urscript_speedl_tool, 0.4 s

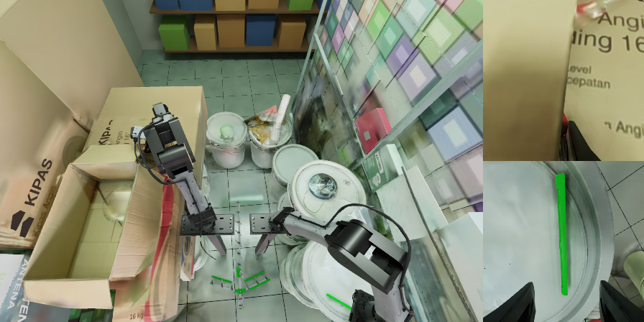R 407 890 -91, 8 100 -3, -47 1 -88, 52. L -402 763 488, -73 67 -9, -14 -2 99, 18. Camera 994, 1 87 49, 100 -1 0

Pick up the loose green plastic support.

speedl(in_tool([0.000, 0.000, 0.000, 0.00, 0.00, 0.00]), a=5) # right
rq_move(121) # right
speedl(in_tool([0.027, 0.064, -0.059, 0.00, 0.01, -0.01]), a=5) # left
rq_move(255) # left
